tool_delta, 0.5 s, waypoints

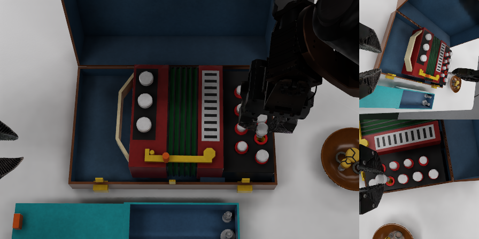R 116 756 276, -1 100 0, 99 1 -16, 18. L -241 707 228, 70 68 21, 29 0 -96, 29. Camera 861, -1 93 36, 100 1 0

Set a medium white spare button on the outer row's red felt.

R500502502500500500488 L500501500500500501501
